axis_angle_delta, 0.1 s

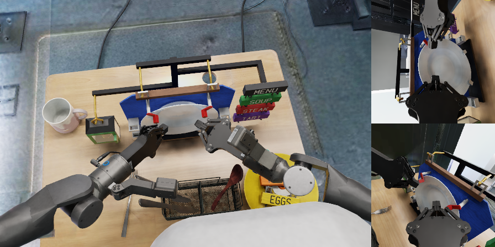R 355 -23 218, 68 71 -17, 73 -63 26, 0. L 356 59 217, 64 -69 -34, -41 7 -91, 0. Camera 96 43 912, 36 -5 -93, -13 -99 0

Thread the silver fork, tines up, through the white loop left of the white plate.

right position: 0.0 0.0 0.0; rotation: 0.42 -0.52 0.75 0.1
left position: 0.0 0.0 0.0
